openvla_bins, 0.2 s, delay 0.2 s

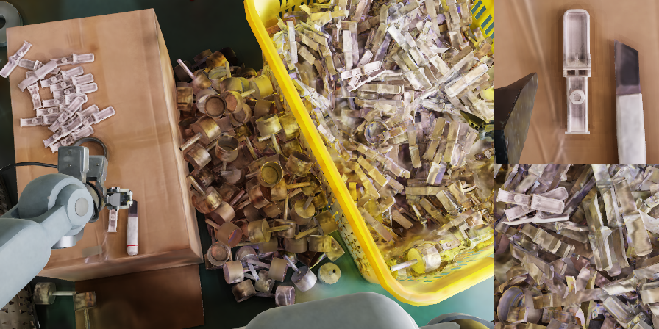R 445 -128 987, -44 -50 74, 83 -54 13, 101. L -273 65 1036, 0 2 100, 100 0 0, 67. Camera 1105, 0 -28 -96

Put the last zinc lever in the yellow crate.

128 128 128 128 128 128 255 123 135 145 129 128 129 87
